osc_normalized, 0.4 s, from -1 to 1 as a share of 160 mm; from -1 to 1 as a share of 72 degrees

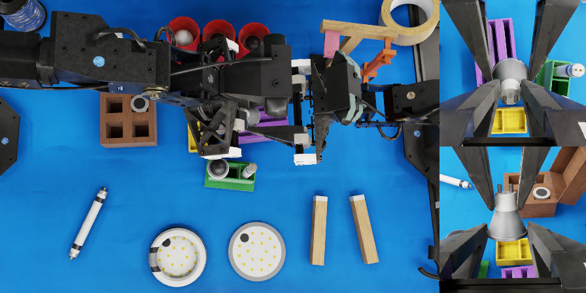R 3 -54 178, 0 96 -28, 100 0 0, 32. L 3 -39 204, 1 -53 -85, -100 -1 -1, 16. Camera -145 21 757, 17 -4 -98, -1 -100 4

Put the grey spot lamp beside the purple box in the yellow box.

[-0.003, -0.002, -0.007, -0.004, 0.000, 0.001, -0.54, 0.000, 0.004, -0.005, 0.005, 0.000, 0.000, 0.70]
